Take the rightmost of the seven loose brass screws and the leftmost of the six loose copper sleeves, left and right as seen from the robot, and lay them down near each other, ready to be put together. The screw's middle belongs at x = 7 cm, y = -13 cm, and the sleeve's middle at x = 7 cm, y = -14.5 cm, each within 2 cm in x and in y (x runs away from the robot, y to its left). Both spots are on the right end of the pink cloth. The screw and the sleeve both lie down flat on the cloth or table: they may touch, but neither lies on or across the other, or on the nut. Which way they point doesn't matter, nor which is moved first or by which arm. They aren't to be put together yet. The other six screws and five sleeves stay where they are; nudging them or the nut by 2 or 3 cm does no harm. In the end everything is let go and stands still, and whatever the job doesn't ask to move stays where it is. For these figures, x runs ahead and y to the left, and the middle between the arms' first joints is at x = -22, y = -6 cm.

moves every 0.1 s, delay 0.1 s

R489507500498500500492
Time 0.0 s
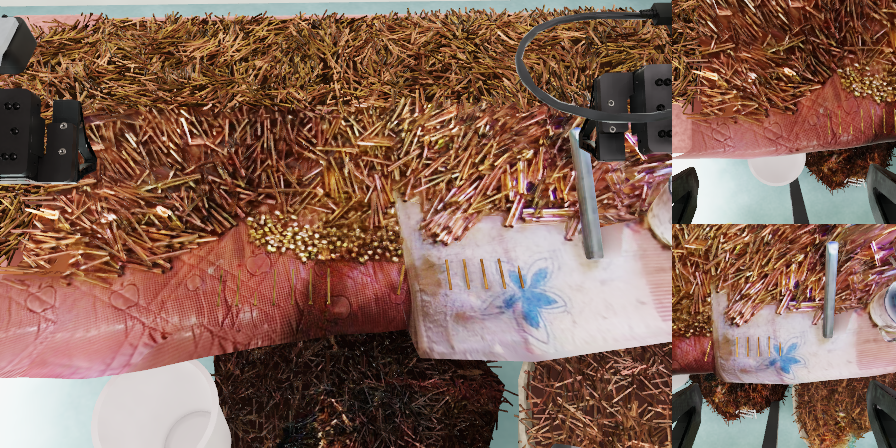C557 R565591329499587549600500502098 L427596327500589545600499501098

R478514500496500500492
R469521499494501500487
R468522500495504500491
R478516500497505500495
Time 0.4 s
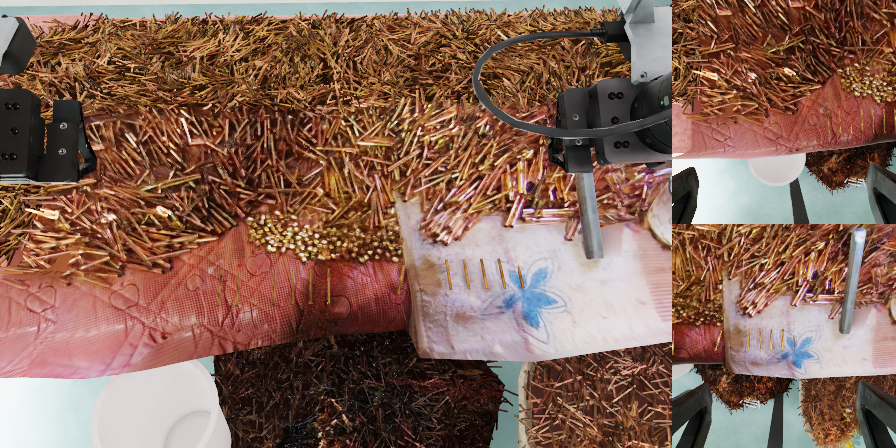C557 R556597329496590544600501507084 L427596327500589545600499501098

R480517500497506499491
R477519501496506499491
R471524500495505499500
R471527502494506500491
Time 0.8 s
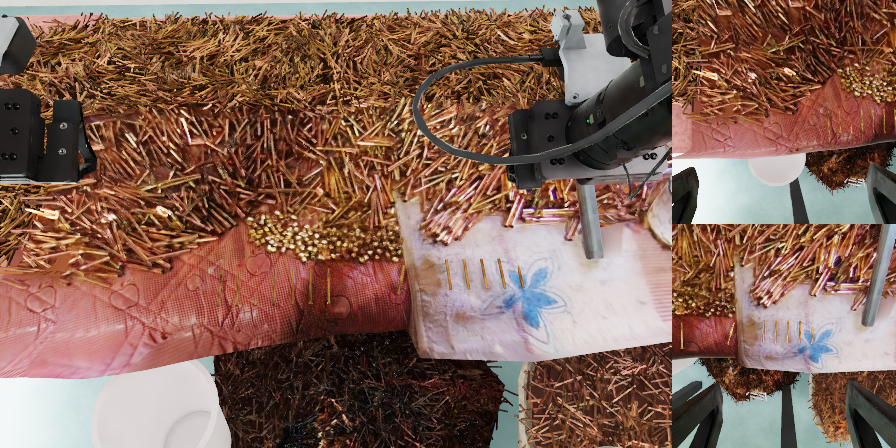C557 R547603328497592539600500507073 L427596327500589545600499501098

R471529501494506500491
R471529502494506499500
R471529501494506499491
R471530502494506499491
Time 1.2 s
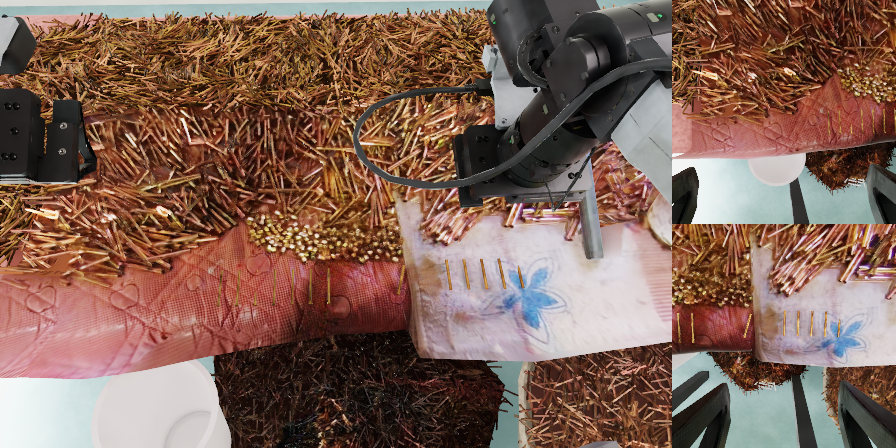C557 R536613328497595531600501507063 L427596327500589545600499501098

R471531501494506499500
R482520501497505500500
R482520501497505500491
R478522501496504500491
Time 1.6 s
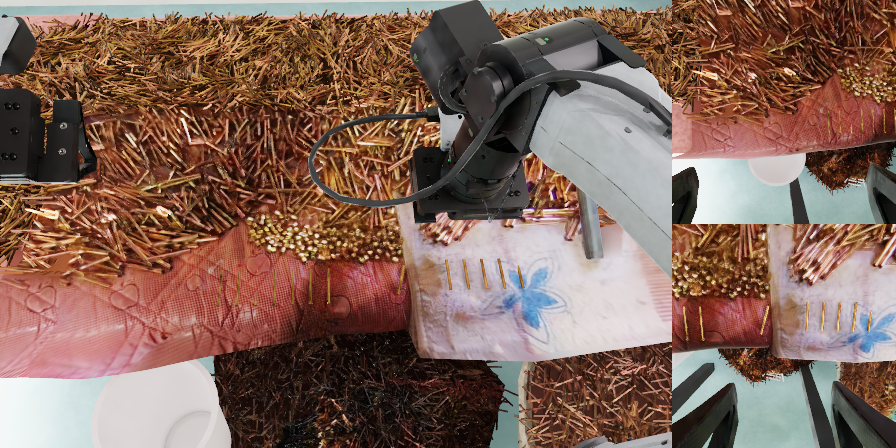C557 R527622329498597524600500505054 L427596327500589545600499501098

R471531500494503499500
R480524500495503499500
R480523500496504500491
R477524501496503501491
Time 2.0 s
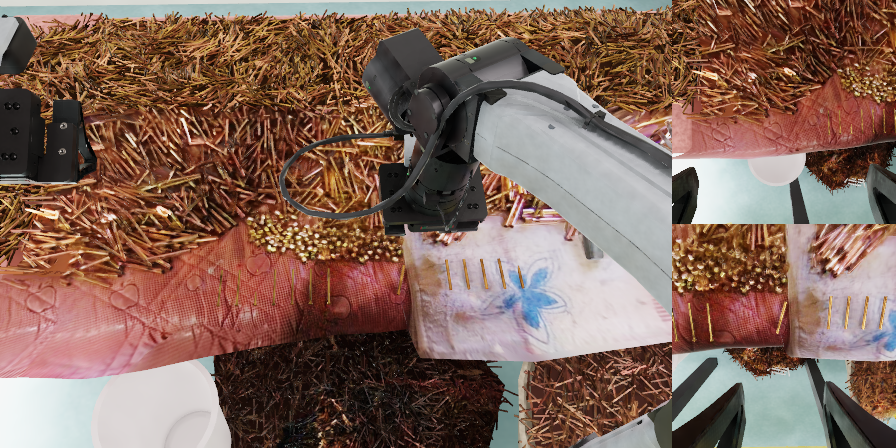C557 R520630329500598518600500504045 L427596327500589545600499501098

R470531499494503500500
R480524497494503500500
R479524497495503501491
R475525499495503502491
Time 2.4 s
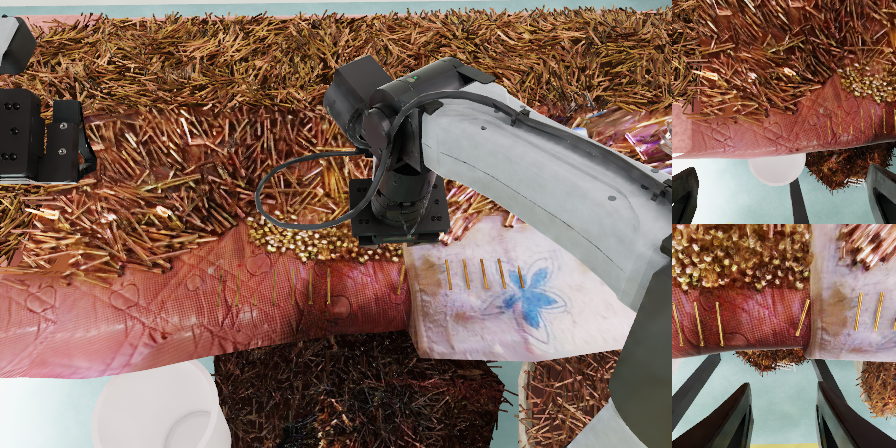C557 R513638329501599513600499503037 L427596327500589545600499501098

R470533498493502501500
R478525498494502501500
R477522500496502502500
R474520502497502503500
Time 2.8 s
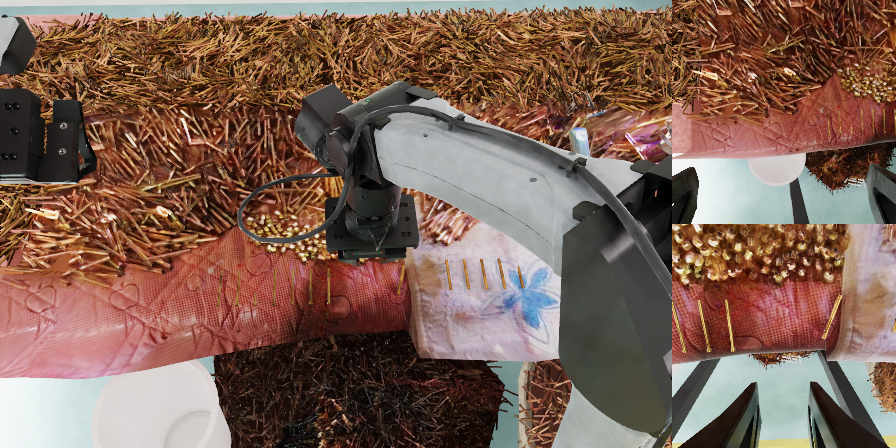C557 R506648329502600506600498503030 L427596327500589545600499501098

R472524502496502502500
R476518502496502502500
R479513504499502503500
R480509506501502504500
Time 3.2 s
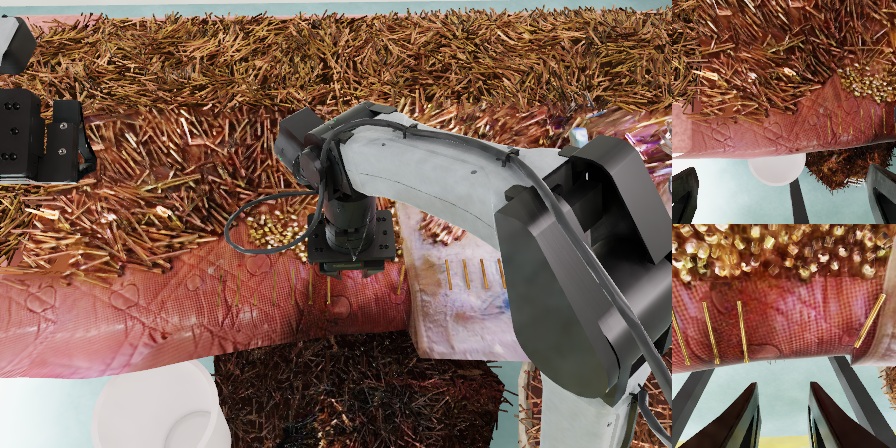C557 R501656328503600499600497502030 L427596327500589545600499501098

R481510505501502503500
R484509504
R485507504
R486505505501501503500
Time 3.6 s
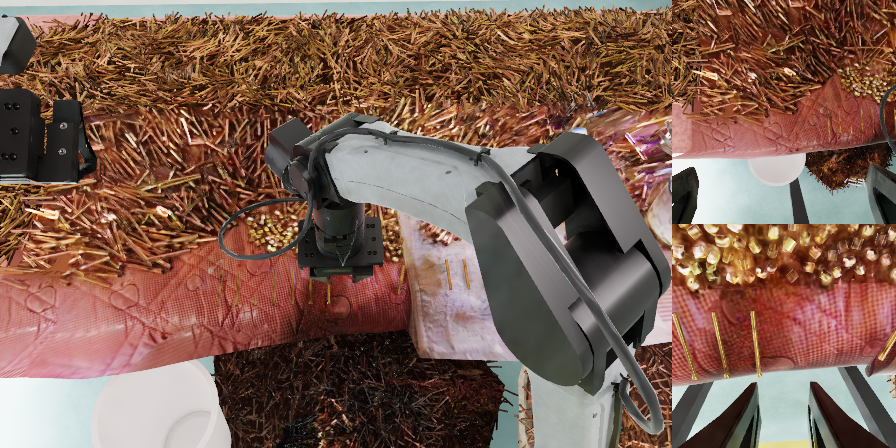C557 R498660328502600499600498502030 L427596327500589545600499501098

R486504505
R487505504
R486505504500501502500
R487503504
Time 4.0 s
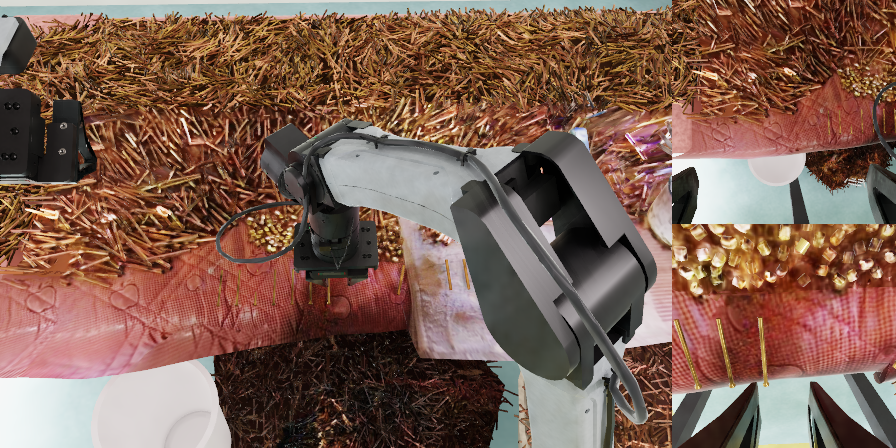C557 R497663329502600499600498502030 L427596327500589545600499501098

R489500504
R491498504
R491497504502501502500
R491497504502501502500
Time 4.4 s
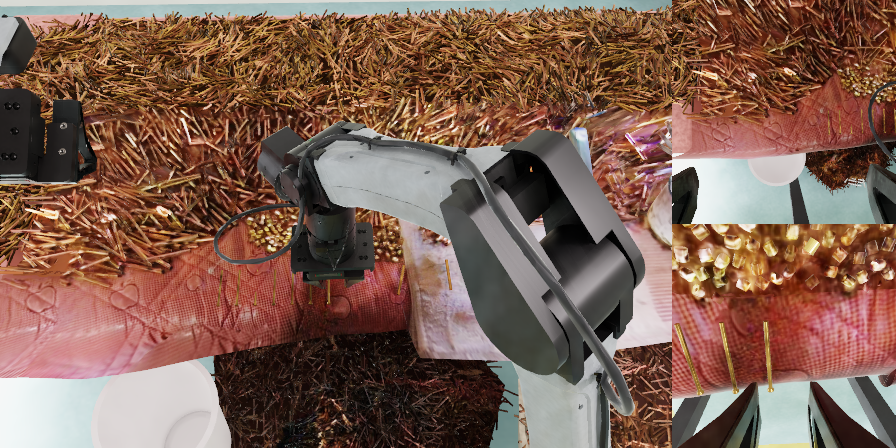C557 R496664329502600498600498502030 L427596327500589545600499501098

R491497504502501502500
R493497504
R495499502
R498500501
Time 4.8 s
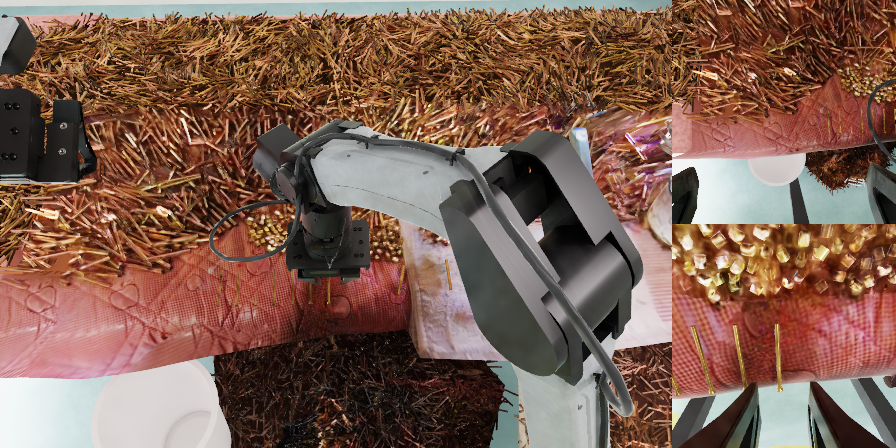C557 R494663329501600499600499501030 L427596327500589545600499501098

hold
hold
hold
R500506501500500500489
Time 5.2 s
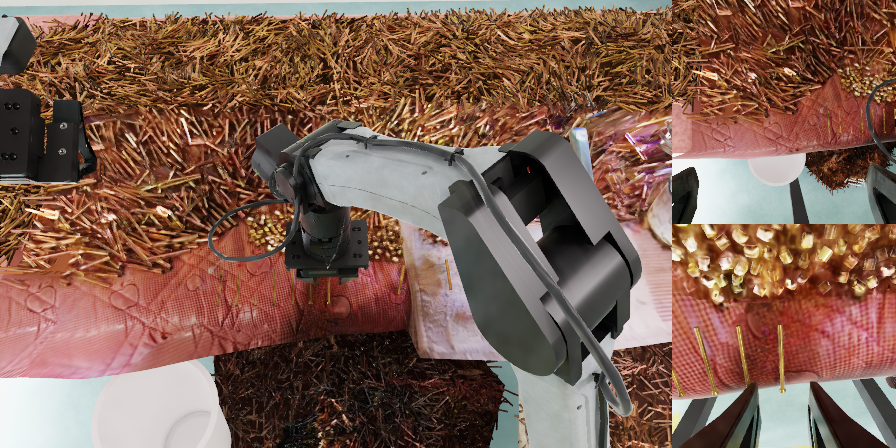C557 R494663330501600499600499501030 L427596327500589545600499501098

R500510502500500500489
R501513500499499500495
R503512498
R505511497
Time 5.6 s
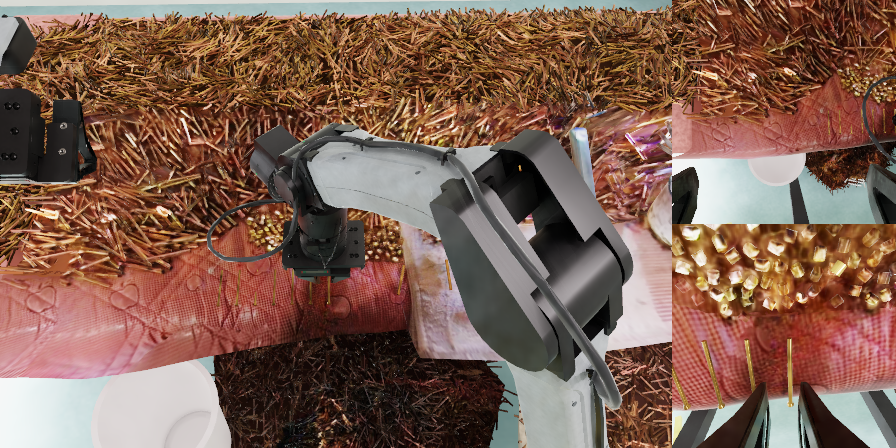C557 R492665331499600501600501501020 L427596327500589545600499501098

R507512495
R508514494498499498500
R509516493497499497500
R510514492497499497500
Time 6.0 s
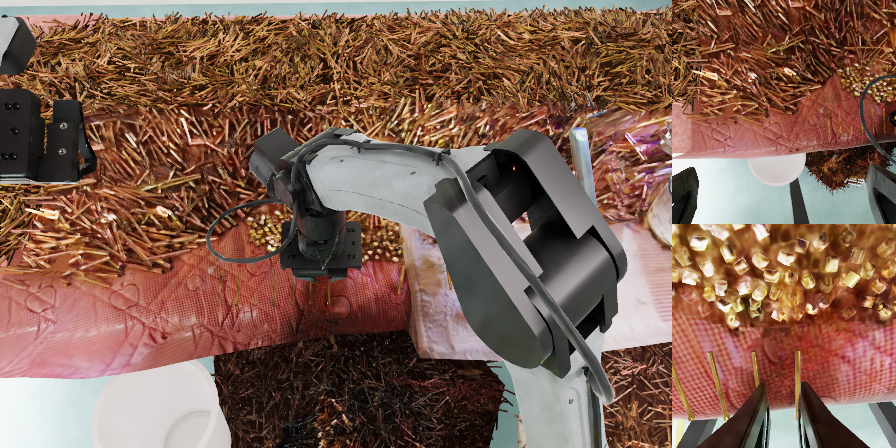C557 R491667332498600502600502501020 L427596327500589545600499501098

R509510493497499497500
R509507493497499498500
R509506493497499498500
R509506493497499498500
R509506494498499498500
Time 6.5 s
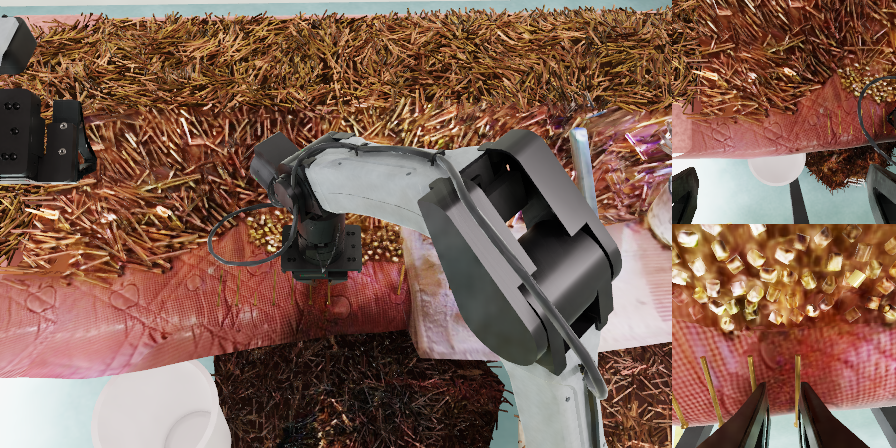C557 R492669332498600501600502501020 L427596327500589545600499501098

R507505495
R504503497
hold
hold
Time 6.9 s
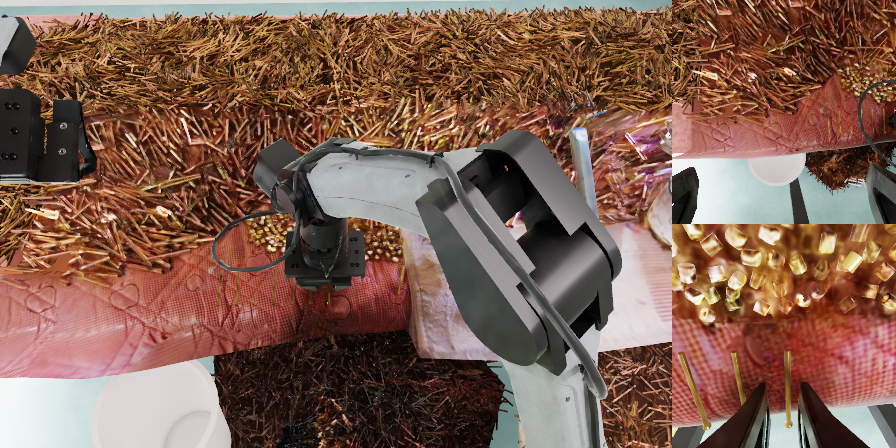C557 R493670330500600499600500501020 L427596327500589545600499501098

hold
hold
hold
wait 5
R501500499499500499486
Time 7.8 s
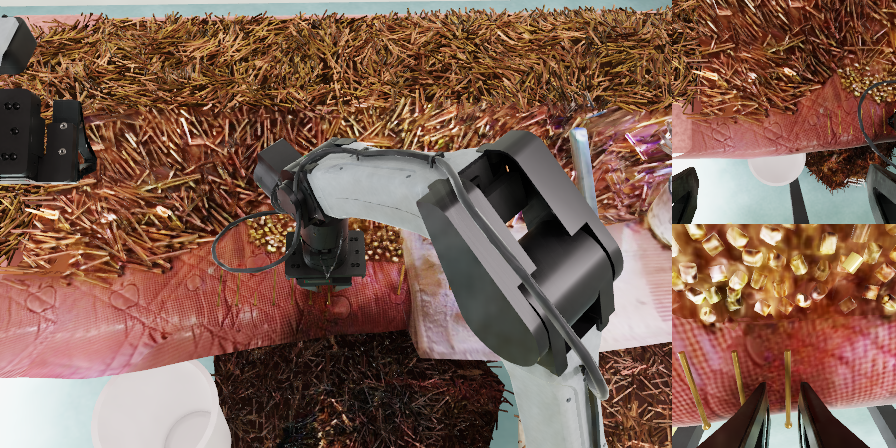C557 R493670330500600500600500502020 L427596327500589545600499501098

R501500499499500499486
hold
hold
hold
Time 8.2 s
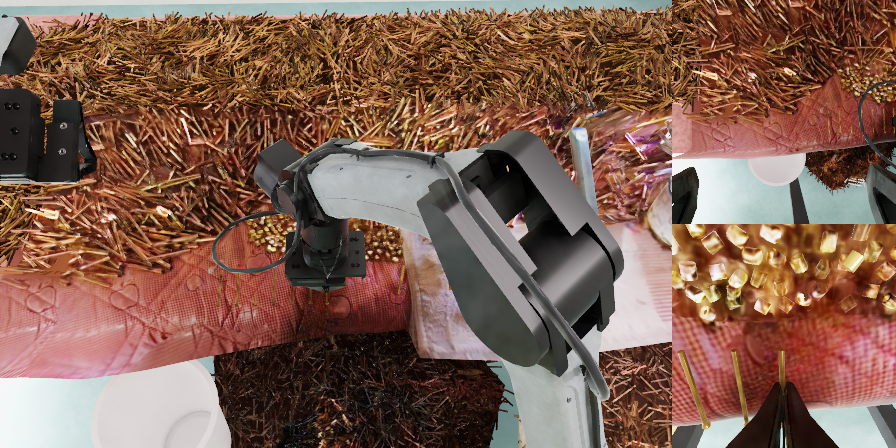C557 R493670330499600500600501502003 L427596327500589545600499501098

hold
R500494501
R500488501
R499480502
R496473506503500502500
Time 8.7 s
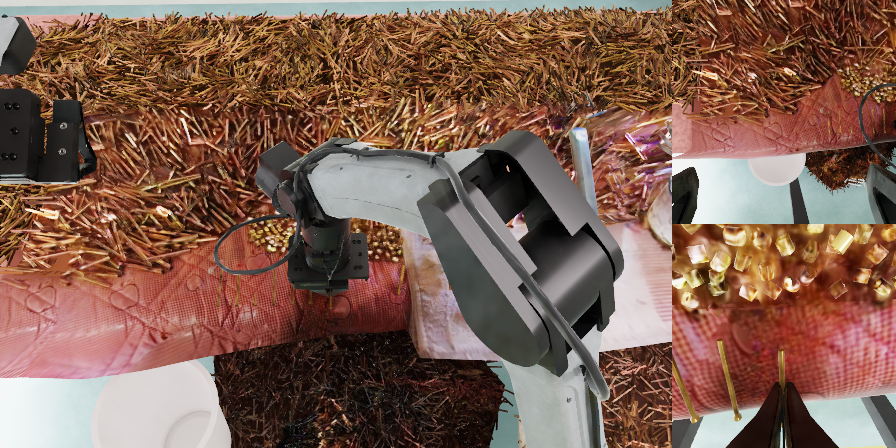C557 R495670328502600496600498502003 L427596327500589545600499501098

R497470510504500504500
R499469511505500505500
R497471512506500506500
R495473514507501506500
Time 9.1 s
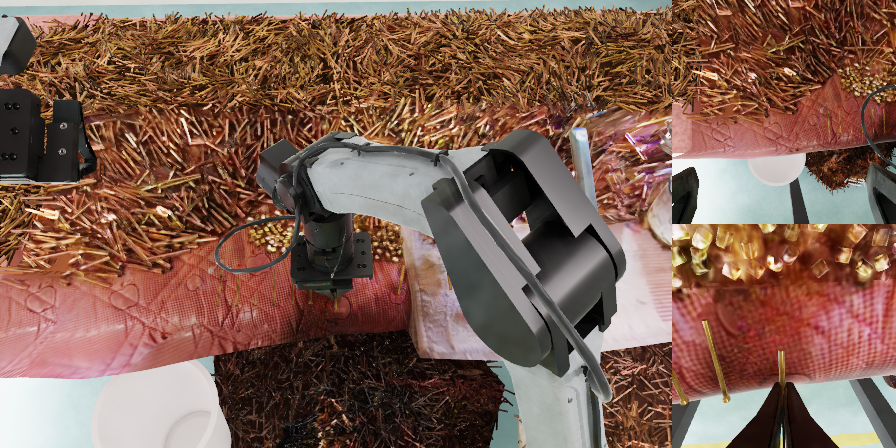C557 R496667327504600494600496503003 L427596327500589545600499501098

R495477512506501505500
R495479512506501505500
R494479512506501505500
R494479512506501505500
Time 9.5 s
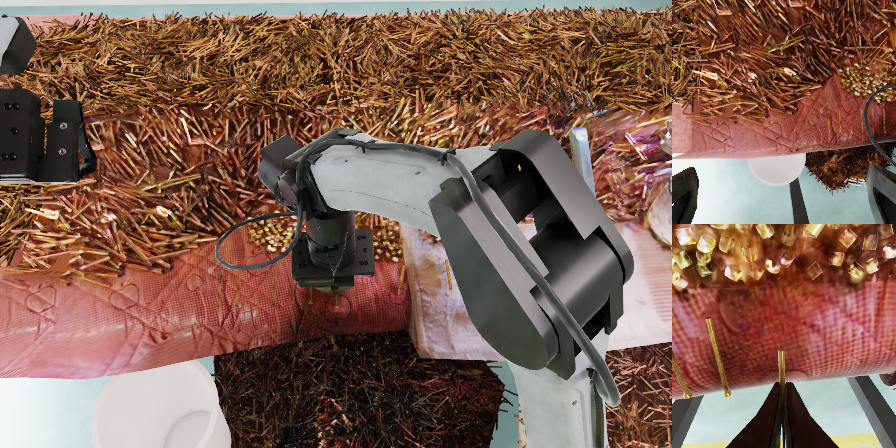C557 R496666327504600494600496503003 L427596327500589545600499501098

R495481511505501504500
R497488507503501503500
R499496502
hold
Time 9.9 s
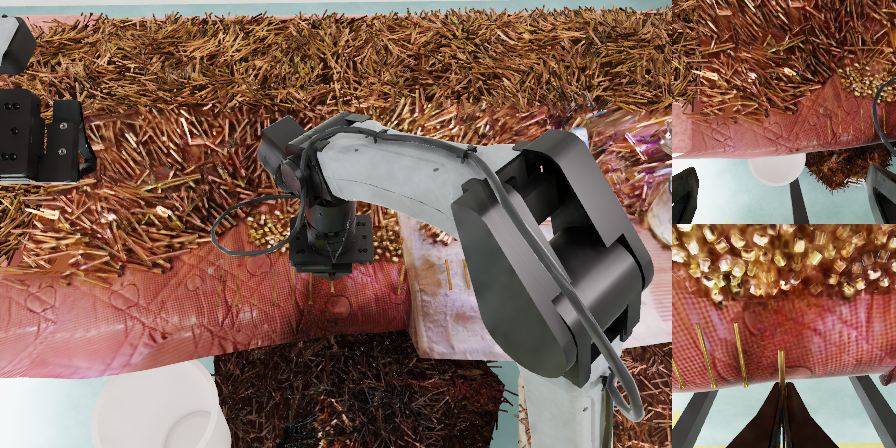C557 R495661330500600499600500502003 L427596327500589545600499501098

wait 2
R509499500
R518496500
R528497500
R535500498
R537508496498498498500
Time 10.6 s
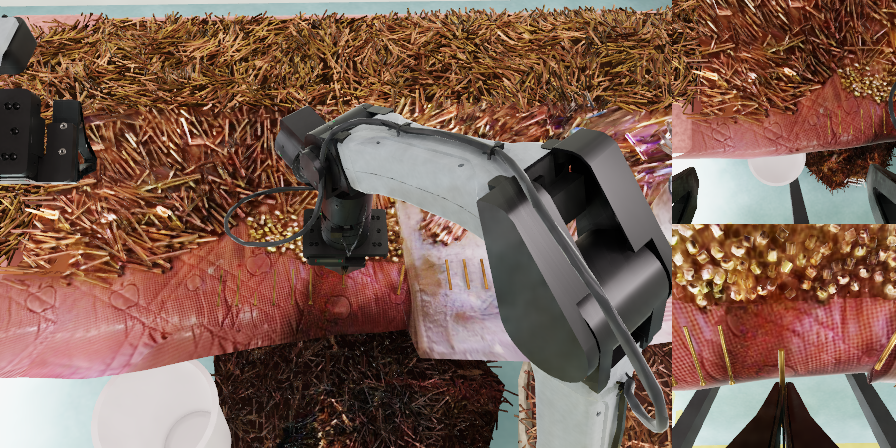C557 R500659331498600500600502500003 L427596327500589545600499501098

R533513496499497498500
R523513496499497499500
R517515495499497499500
R513516496
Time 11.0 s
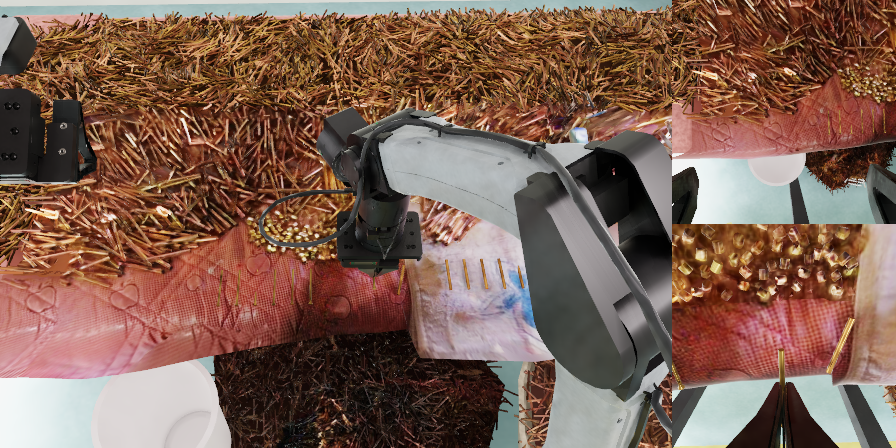C557 R510661331499600500600501500003 L427596327500589545600499501098

R512517495
R510514495
R507514495
R505514495
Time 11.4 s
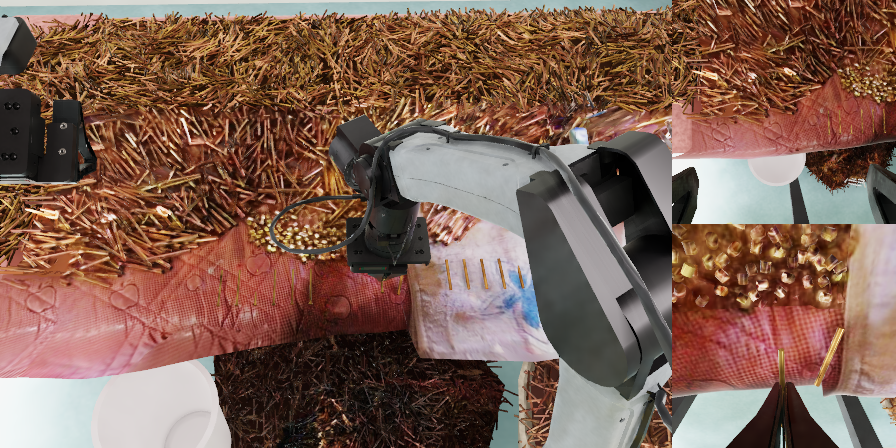C557 R512664331498600500600502501003 L427596327500589545600499501098

R504515495
R504514494
R505516494498499498500
R505519493497499498500
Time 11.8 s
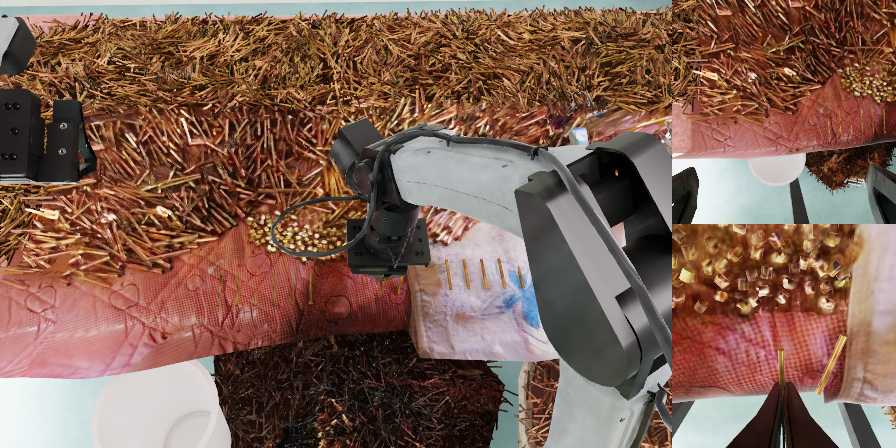C557 R512665332498600501600502502003 L427596327500589545600499501098

R505517493497500498500
R505516493496500497500
R505515493496500497500
R505515493496500497500
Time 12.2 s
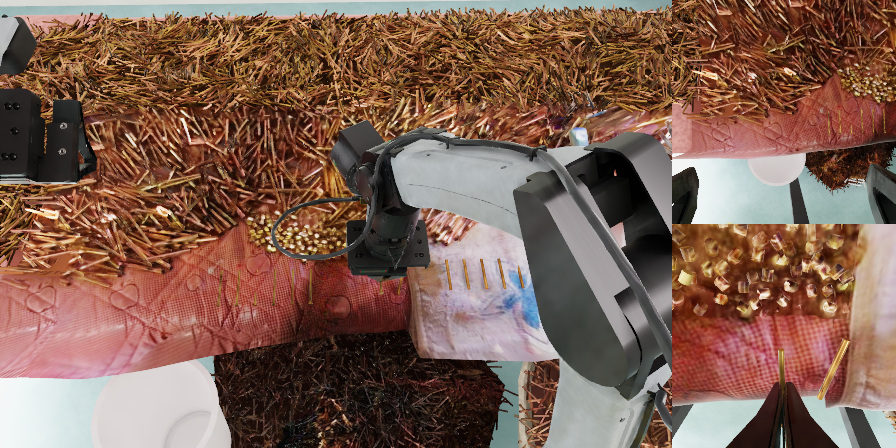C557 R512666332497600502600503502003 L427596327500589545600499501098

R505515493496500497500
R505515493496500497500
R505514493497500497500
R504510495
R502504498
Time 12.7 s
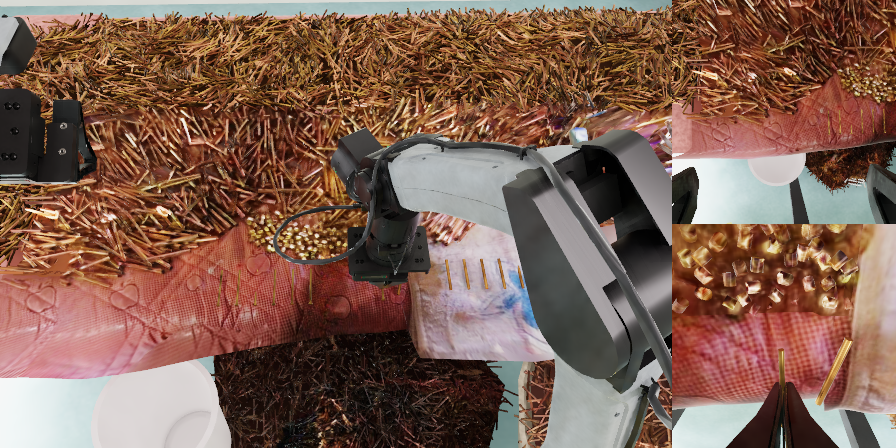C557 R513669330499600499600501502003 L427596327500589545600499501098

hold
hold
hold
R500500500500500500508
R500500500500500500508
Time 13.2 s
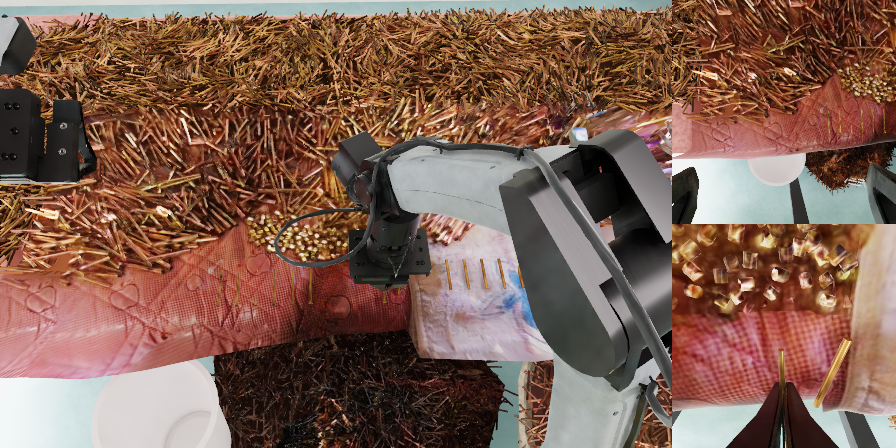C557 R513669330500600499600500502004 L427596327500589545600499501098

R500499500500500500505
R500498500
R500491500
R500484500
R499471502
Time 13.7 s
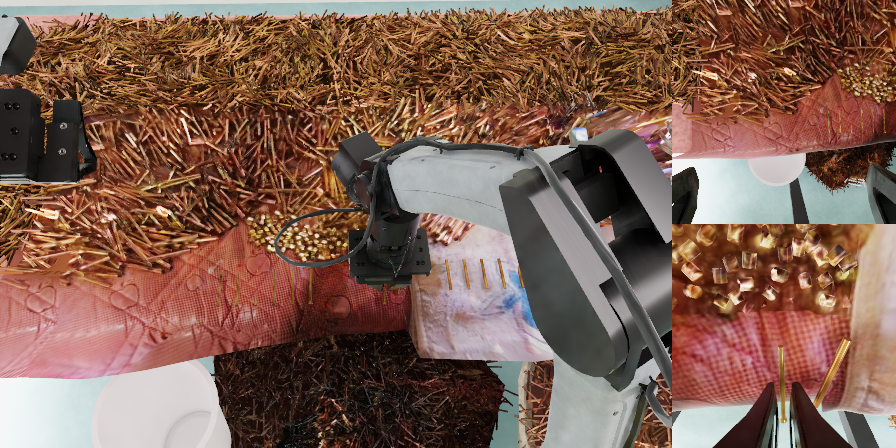C557 R514669329500600498600500502011 L427596327500589545600499501098

R496459506503500502500
R493453511505500503500
R493452512507500504500
R493463511507500504500
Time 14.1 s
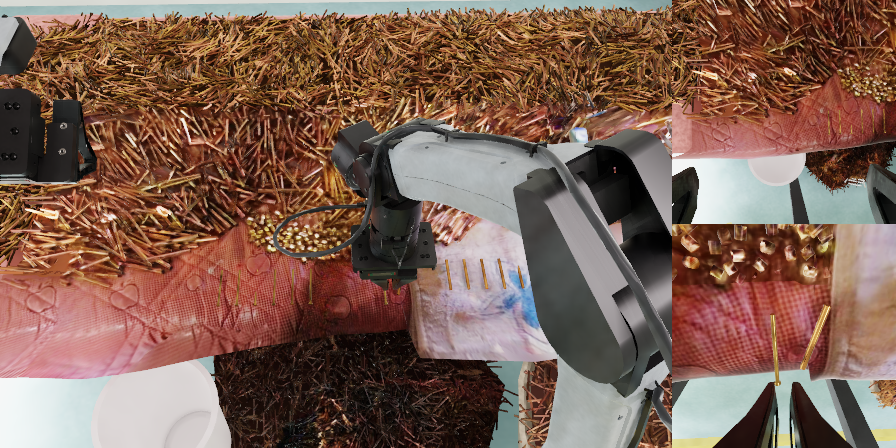C557 R514662328503600494600498502011 L427596327500589545600499501098

R495474508506500504500
R496481506504500503500
R496482505504500503500
R496482506504500503500
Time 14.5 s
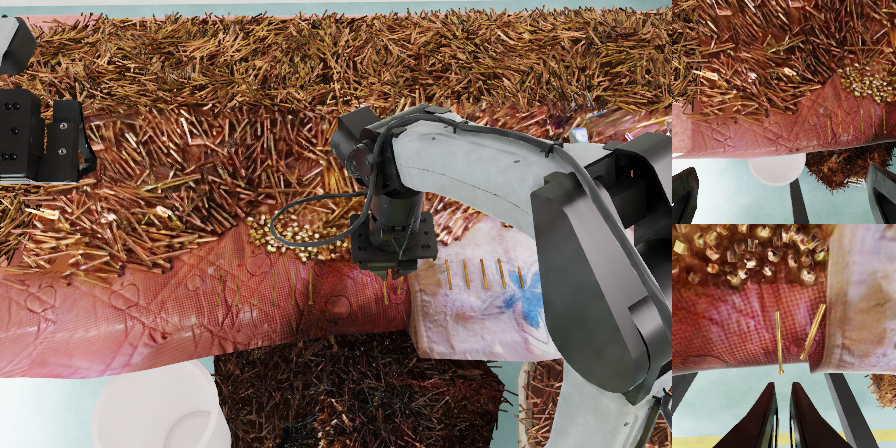C557 R514659329502600495600498502011 L427596327500589545600499501098

R496482506504500503500
R496484506504500503500
R497490504503500502500
R499496501
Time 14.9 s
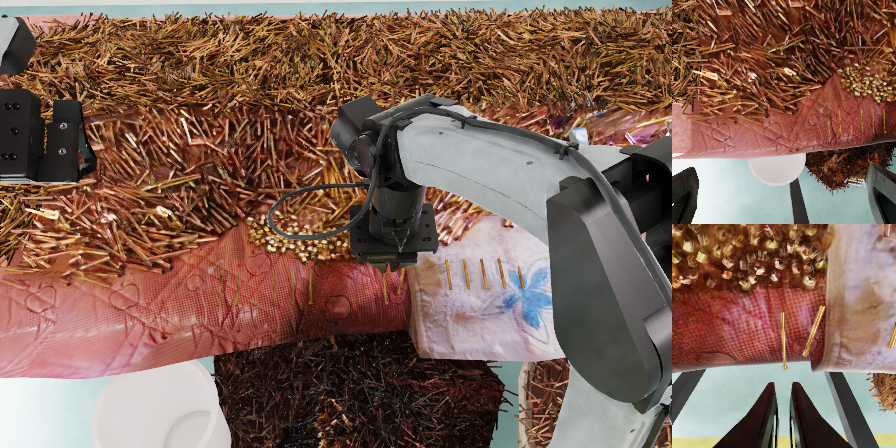C557 R513655330500600499600500502011 L427596327500589545600499501098

hold
hold
hold
hold
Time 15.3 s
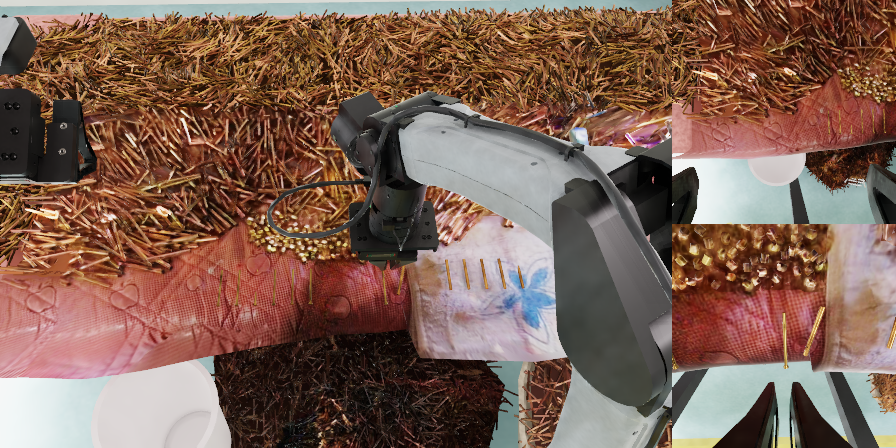C557 R513654330499600500600501502011 L427596327500589545600499501098

hold
hold
hold
hold
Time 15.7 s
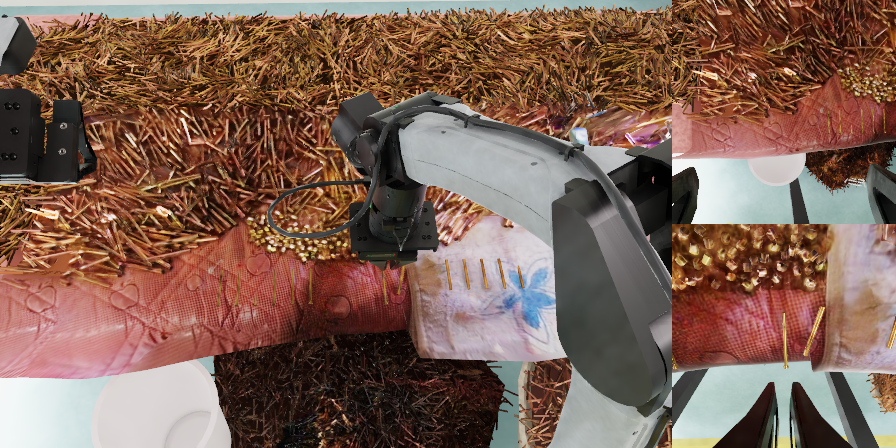C557 R513654330499600500600501502011 L427596327500589545600499501098

hold
hold
hold
hold
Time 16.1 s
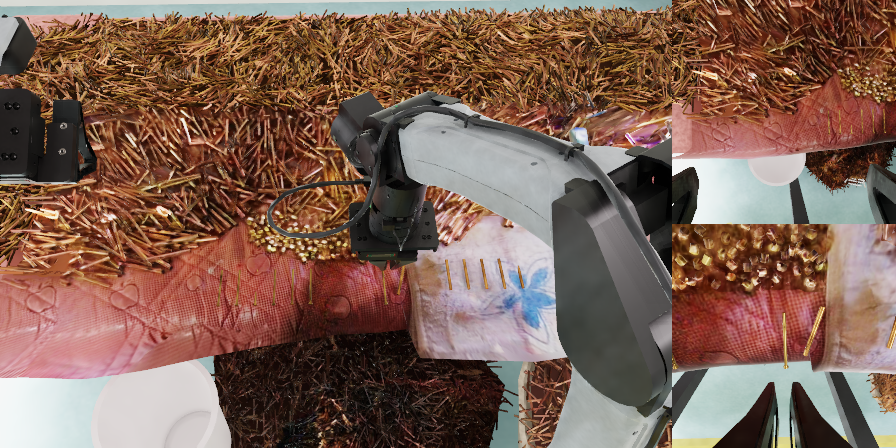C557 R513654330499600500600501502011 L427596327500589545600499501098

done
